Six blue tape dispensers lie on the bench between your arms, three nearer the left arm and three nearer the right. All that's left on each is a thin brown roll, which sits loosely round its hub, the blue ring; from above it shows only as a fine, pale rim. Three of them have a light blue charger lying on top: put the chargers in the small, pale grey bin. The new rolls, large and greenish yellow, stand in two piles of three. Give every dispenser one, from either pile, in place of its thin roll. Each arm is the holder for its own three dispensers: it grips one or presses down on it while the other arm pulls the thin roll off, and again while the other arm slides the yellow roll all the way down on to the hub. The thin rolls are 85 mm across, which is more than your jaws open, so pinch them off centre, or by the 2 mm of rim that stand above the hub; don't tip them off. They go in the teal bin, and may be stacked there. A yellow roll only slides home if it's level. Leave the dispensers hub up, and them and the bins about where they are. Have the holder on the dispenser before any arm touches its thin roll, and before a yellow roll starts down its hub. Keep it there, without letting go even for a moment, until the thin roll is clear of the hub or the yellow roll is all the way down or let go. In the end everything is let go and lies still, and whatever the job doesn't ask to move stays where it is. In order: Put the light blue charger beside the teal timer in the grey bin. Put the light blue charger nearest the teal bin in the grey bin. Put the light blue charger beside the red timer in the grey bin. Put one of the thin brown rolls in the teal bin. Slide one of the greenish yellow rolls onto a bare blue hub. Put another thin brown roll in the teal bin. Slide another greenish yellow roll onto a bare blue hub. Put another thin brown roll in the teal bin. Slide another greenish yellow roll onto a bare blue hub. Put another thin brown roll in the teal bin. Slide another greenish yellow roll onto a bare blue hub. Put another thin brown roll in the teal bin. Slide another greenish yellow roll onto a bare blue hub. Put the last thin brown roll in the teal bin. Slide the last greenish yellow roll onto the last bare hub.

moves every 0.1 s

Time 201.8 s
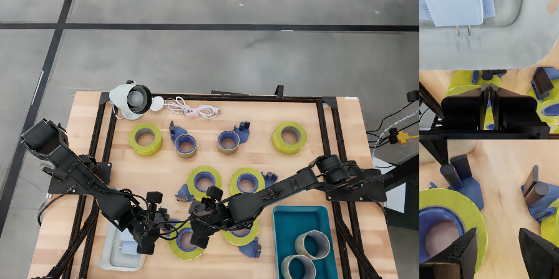C565 R487741289443581516528501596036 L463746281540591496509501600000

R515499531500494500500 L505484507500499497500
R515500531500494500500 L510487515500499496540
R516501532501493500500 L513491523499498496540
R516501532501493500500 L515494528500498496540
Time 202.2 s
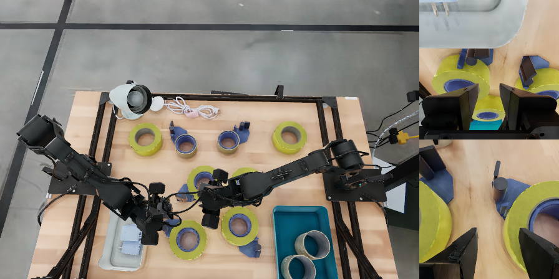C565 R493741302442581510520501598036 L468742288545589497506500600036

R510500520501496500500 L510495516499499497540
R510501520501496500500 L511497518500499497537
R513500525500494500500 L514498525500498496523
R516501535500494499500 L518499533500497495508
